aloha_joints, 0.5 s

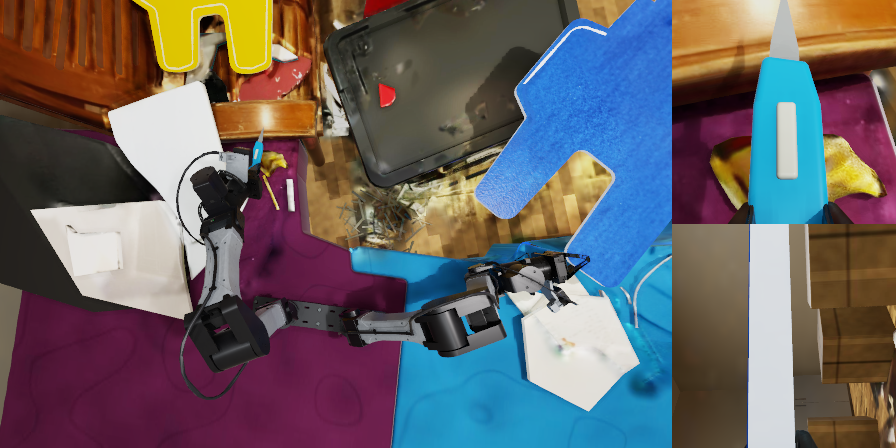R joints -64 130 64 69 8 92, 243 -622 141, 33 -94 4, 6 -3 -100, 10. L joints 27 91 49 -4 24 21, 390 216 112, 75 -8 -65, -8 -100 3, 22. Camera 217 -74 951, 5 6 -100, 12 -99 -5
[0.470, 1.581, 0.851, -0.069, 0.426, 0.371, 0.23, -1.111, 2.271, 1.109, 1.207, 0.136, 1.610, 0.10]

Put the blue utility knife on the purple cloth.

[0.622, 1.349, 0.621, -0.021, 0.517, 0.441, 0.00, -1.111, 2.271, 1.109, 1.207, 0.136, 1.610, 0.00]
